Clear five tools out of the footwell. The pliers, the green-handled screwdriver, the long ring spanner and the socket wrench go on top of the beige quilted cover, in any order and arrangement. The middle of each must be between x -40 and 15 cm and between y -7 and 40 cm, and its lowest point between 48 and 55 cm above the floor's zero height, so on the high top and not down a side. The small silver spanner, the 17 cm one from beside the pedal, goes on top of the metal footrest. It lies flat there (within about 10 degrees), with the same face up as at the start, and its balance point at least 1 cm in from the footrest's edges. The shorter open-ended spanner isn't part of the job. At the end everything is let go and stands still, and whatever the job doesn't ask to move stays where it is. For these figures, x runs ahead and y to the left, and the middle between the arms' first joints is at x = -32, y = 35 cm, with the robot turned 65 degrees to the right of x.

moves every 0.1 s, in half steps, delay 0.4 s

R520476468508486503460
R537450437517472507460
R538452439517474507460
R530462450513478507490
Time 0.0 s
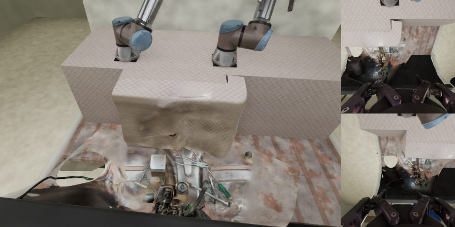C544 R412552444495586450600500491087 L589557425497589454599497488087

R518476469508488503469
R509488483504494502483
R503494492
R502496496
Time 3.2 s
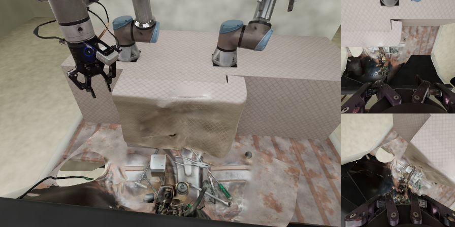C544 R448603374509599495582496558047 L589557425497589454599497488087

R671726477519460511500
R633676488515470509500
R671730503519462511500
R633680508515470509500
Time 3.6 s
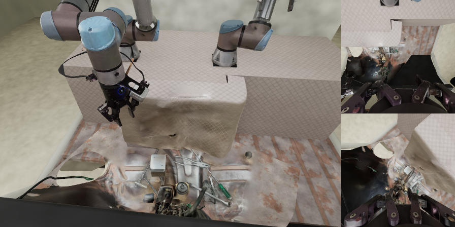C544 R466626366506600504573493568047 L589557425497589454599497488087

R665732530517462513500
R626680527513472509500
R654728553515464513500
R618676543513472509500
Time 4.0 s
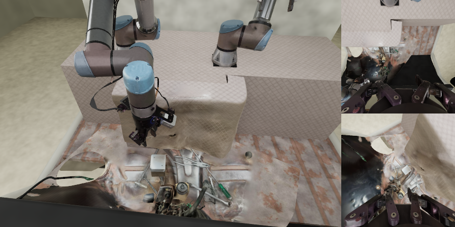C544 R481647364501599511564491576047 L589557425497589454599497488087

R642720570515466511500
R607668558511474509500
R625708585513468511500
R630734609515462513500
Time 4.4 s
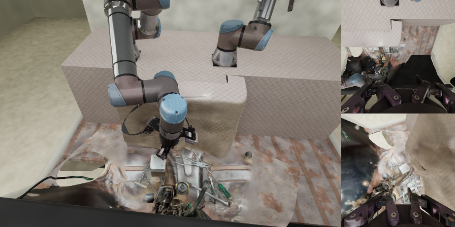C544 R501674367494598518552488585047 L589557425497589454599497488087

R605694594513470511500
R607708612513466513500
R597708621513468513500
R574662599509474511500
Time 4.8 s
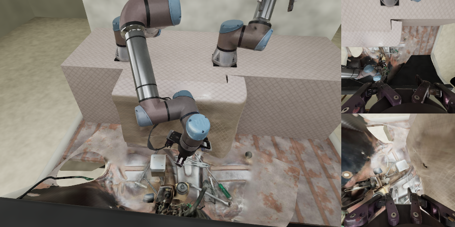C544 R516698375487597522542485590047 L589557425497589454599497488087

R568662603509474509500
R558646600507476510500
R549632593507478508500
R536604576507482508500
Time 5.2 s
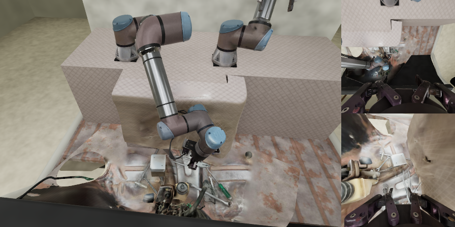C544 R529723388479595525530482594047 L589557425497589454599497488087

R524570550504488504500
R512542531502494504500
R507524518
R505512510
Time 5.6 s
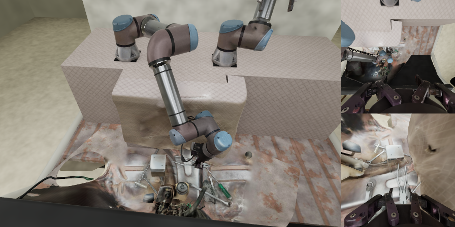C544 R536740400473593526521480596047 L589557425497589454599497488087

R502508506
R502504504
hold
hold
